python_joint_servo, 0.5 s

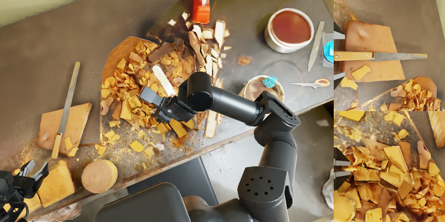R joints -30 -43 43 -117 -92 75 -36, 354 -88 108, 22 37 -90, 69 -72 -13, 9. L joints 34 23 35 -136 -1 51 -59, 314 392 157, 62 -34 -71, -48 -88 0, 50. Camera 206 -83 1017, 15 -6 -99, -36 -93 0
right.servo_j([-0.523, -0.752, 0.757, -2.033, -1.614, 1.305, -0.624])
right.gripper.move(0.009)
left.servo_j([0.598, 0.406, 0.612, -2.369, -0.023, 0.896, -1.029])
left.gripper.move(0.050)

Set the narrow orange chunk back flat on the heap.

right.servo_j([-0.284, -0.774, 0.837, -2.266, -1.466, 0.974, -1.013])
right.gripper.move(0.000)
